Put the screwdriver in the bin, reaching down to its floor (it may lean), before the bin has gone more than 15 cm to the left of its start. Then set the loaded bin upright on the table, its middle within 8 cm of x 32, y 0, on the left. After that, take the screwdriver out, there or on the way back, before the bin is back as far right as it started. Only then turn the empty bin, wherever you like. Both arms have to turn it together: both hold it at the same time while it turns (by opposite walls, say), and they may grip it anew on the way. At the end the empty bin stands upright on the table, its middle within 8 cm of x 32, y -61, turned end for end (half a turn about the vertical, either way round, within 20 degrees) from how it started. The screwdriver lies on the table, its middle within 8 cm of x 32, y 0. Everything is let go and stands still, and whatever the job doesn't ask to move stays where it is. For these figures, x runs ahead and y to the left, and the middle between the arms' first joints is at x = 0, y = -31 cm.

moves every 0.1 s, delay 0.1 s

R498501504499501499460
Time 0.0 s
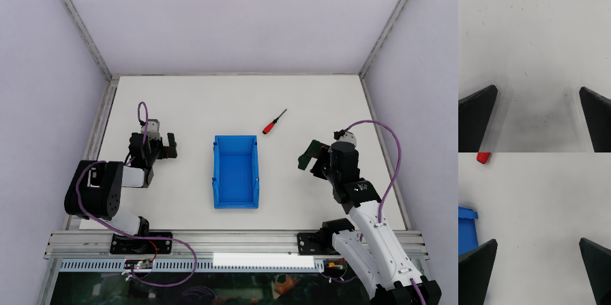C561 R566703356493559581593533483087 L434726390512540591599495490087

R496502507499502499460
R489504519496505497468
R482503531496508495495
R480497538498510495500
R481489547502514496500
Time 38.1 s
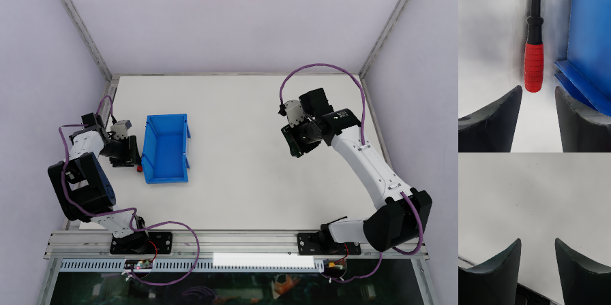C561 R551693361475589537582500558035 L412718367528589537596471496035

L513435495505494509523
L522449498506490512523
L522468502505489512516
L514480505505487511500
L503488507505487510500
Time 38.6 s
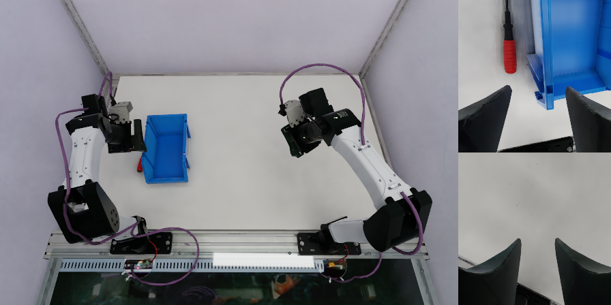C561 R551693361475589537582500558035 L422701368519587545598481495057

L497492509506488509500
L496493509506490508500
L496493508505492507500
L496493509505493506500
L496494508505494506500
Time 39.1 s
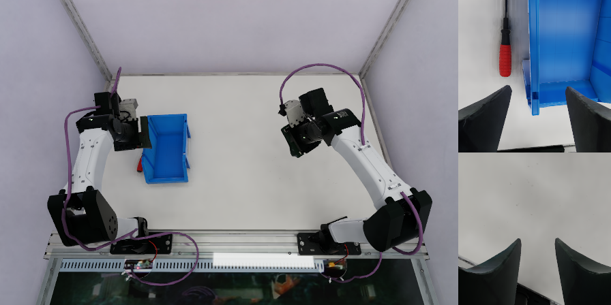C561 R551693361475589537582500558035 L424700370511587548599486501057

L495494508505494505500
L496494508504495504500
L494495506503495504500
L494495505503496504500
L493495504503496504500
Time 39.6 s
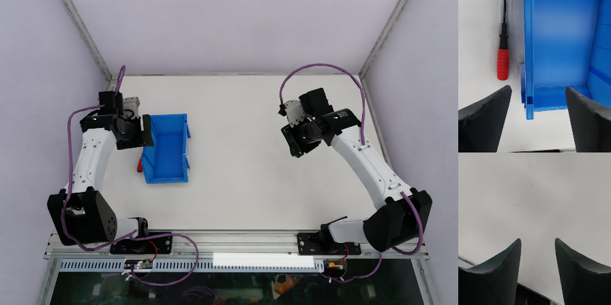C561 R551693361475589537582500558035 L426700371510587549599487503057

L493495505503497504500
L493495504503497503500
L493495504503497503500
L493495504503497503500
L492495504503497504500
L492495504503497504500
L493495504503497503500
L494495503502497503500
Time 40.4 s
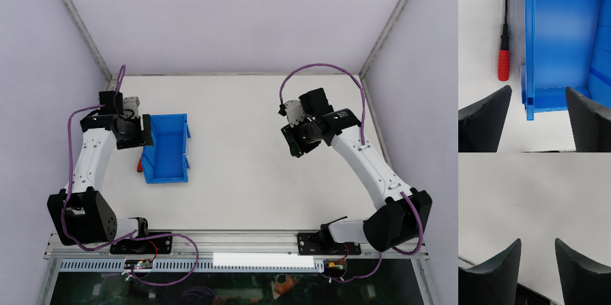C561 R551693361475589537582500558035 L425700372509586550599488503057

L495495503502497503500
L495496503502498503500
L495495503502498502500
L495495503502498502500
L495495503502498502500
L495495503502498502500
L495496503502498502500
L495495503502498503500
L495496503502498503500
L495496503502498503500
L495495503502498502500
L496495503502498502500
L496495503502498502500
L495495503502498502500
L496503503502499502500
L496510503502499502500
L497525504502500502500
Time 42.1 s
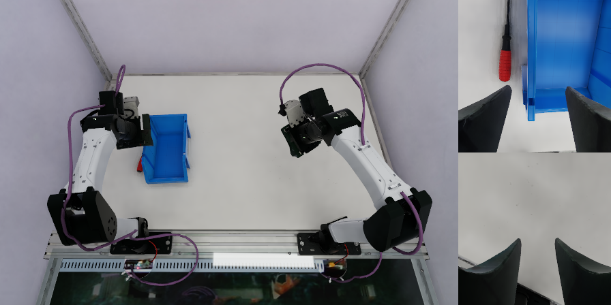C561 R551693361475589537582500558035 L425701372508586550599488504057

L497537503
L497529505502500503500
L497523508504501503500
L497518512505501503500
L497516509504501503500
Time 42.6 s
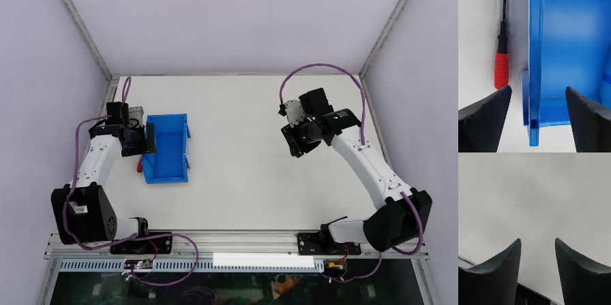C561 R551693361475589537582500558035 L425713371508587549599488504057

L497512507503501502500
L497505506503501502460
L497501505503501502460
L497501503502501502460
L497501502501501502480
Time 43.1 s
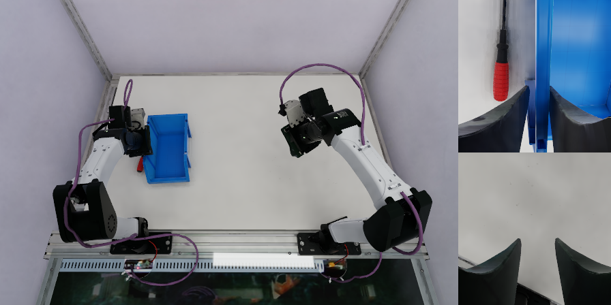C561 R551693361475589537582500558035 L425715373508586551599489503015

L497501501501501502486
L498501501501501502486
L497501501501501502486
R497500501501499500500 L497495501
R495500502501498501500 L498489501
R482500506501492501529 L499477500
R471500511502486502529 L501465499
R457499516502479504520 L512466495
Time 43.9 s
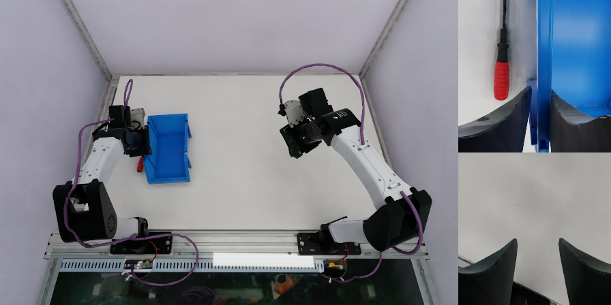C561 R548694362474590535580500560063 L425714371508587548599489503015

R450497519503476505500 L521470493504500502490
R459495516504480505500 L521478493504500501490
R462495514504481505500 L525481488504498500490
R464495512504481505500 L527485486504496500490
R461494514504480505500 L534487483504495500490
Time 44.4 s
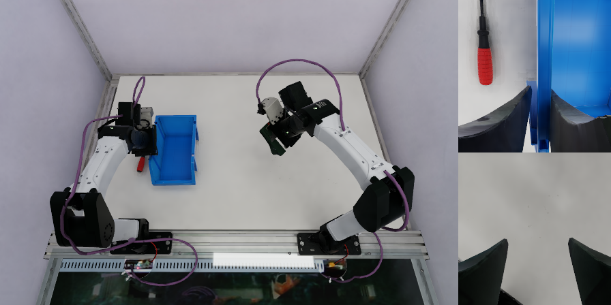C561 R535694367463589528564502577064 L435709368508587548600491498015

R458496514503480505500 L537489480504495500490
R459497513503480505500 L535490480504493499490
R459496512502480506500 L533491481504492499490
R469496508502484505500 L521491488504492499490
R469496507502484505500 L521491489505492499490
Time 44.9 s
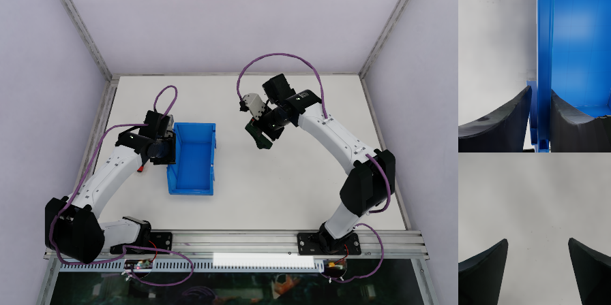C561 R522694373454586521546503588064 L452708358510588547599491495015

R468497506501483504500 L523491489505491500490
R462496508501480505500 L531490485505492500490
R470499503499484503500 L523490490505493499490
R470501500498482503500 L521489493505491499490
R470500499498482503500 L521489496506491499490
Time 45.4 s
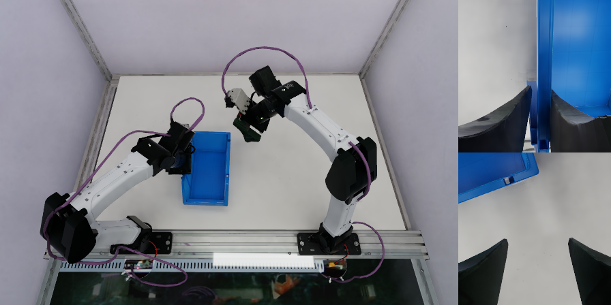C561 R512694378448584515531502595064 L462709351509588546600492495015

R466498502498481504500 L525488496506492500490
R467500500497481503500 L525487498506493498490
R472502496496483502500 L517484505507492498490
R478501494496485502500 L511482509508491497490
R482501491496487502500 L509482510508493498490
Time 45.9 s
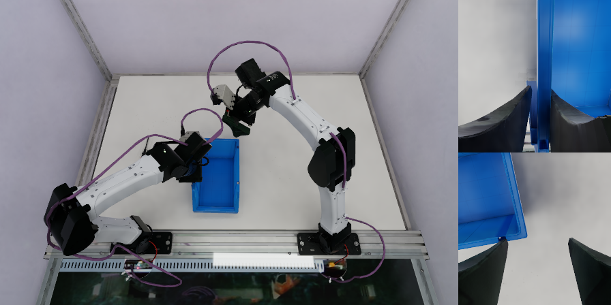C561 R500693383443582505513503599064 L470710345507589546600494498015

R486500491497489501500 L508482511507494498490
R487500491497490501500 L506483512507495498490
R488501491497491501500 L504483512507495498490
R488501491496492501500 L503483512508495498490
R488502491496492501500 L504483512508496498490
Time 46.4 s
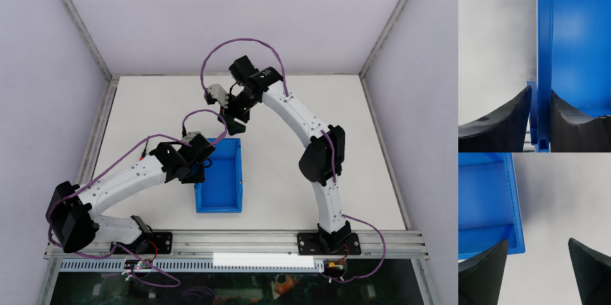C561 R496693385442582501505502600064 L472710344506589546600494499015

R490502491496493501500 L504483512507496498490
R492502490496494501500 L503484513507496498490
R493502489496494501500 L503484513507496498490
R494500490497495501500 L503483513507496498490
R494500490497496501500 L502484513507496499490
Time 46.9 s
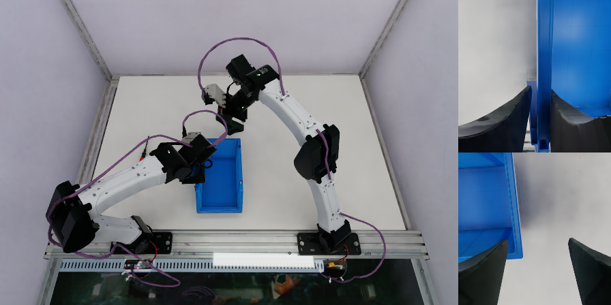C561 R495693385442581499502503600064 L472710344506589546600494500015

R495501490497496501500 L502484513507497499490
R494501490497497501500 L502484513507497499490
R494501491497497501500 L503483513507497498490
R494501491497497501500 L503483513507497498490
R495501491497497501500 L503483513507497498490
R495501491497497501500 L503483513507497498490
R495501491497497501500 L503483513507497498490
R495501491497497501500 L502485512507497498490
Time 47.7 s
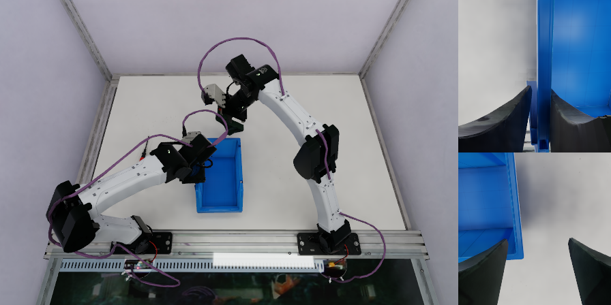C561 R495693385442582498501503600064 L472709345506588548600493500015

R495501491497497501500 L501490508505497499490
R495501492497497501500 L499496504503498500490
R496501494498498500500 L500497503
R498501497 L500497502
L500497502
